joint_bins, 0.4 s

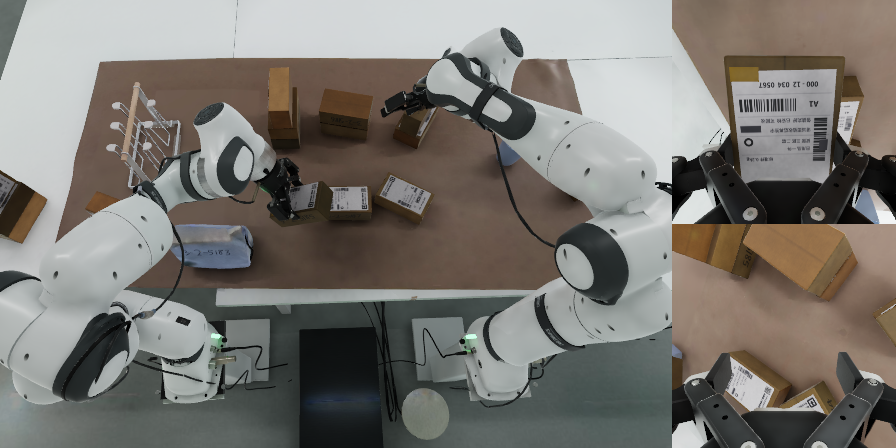R joints 28 -7 -11 -124 37 134 -24, 529 -136 224, 13 56 -82, 39 -79 -48, 88. L joints -19 -27 -17 -147 -41 122 -91, 306 110 159, -15 -44 -88, 99 -14 -9, 85. Camera -140 10 1135, 37 1 -93, -1 -100 -1

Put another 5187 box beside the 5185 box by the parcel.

121 152 126 164 92 101 196 255 134 110 88 118 163 125 73 131
